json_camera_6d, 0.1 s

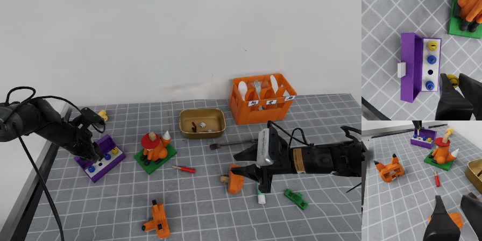R 144 112 519, -78 20 59, 28 -72 63, 30. L -246 100 601, 26 52 82, 74 43 -51, 19. Camera 616, -3 -66 -75
{"right": {"position": [0.144, 0.112, 0.519], "rotation": [-0.554, -0.660, -0.508, 0.284, -0.723, 0.630], "gripper": 0.030}, "left": {"position": [-0.246, 0.100, 0.601], "rotation": [0.617, -0.739, 0.271, 0.744, 0.433, -0.509], "gripper": 0.019}}

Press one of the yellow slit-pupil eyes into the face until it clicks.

{"right": {"position": [0.135, 0.104, 0.509], "rotation": [-0.516, -0.654, -0.553, 0.259, -0.735, 0.627], "gripper": 0.030}, "left": {"position": [-0.214, 0.085, 0.580], "rotation": [0.521, -0.812, 0.262, 0.769, 0.313, -0.558], "gripper": 0.000}}
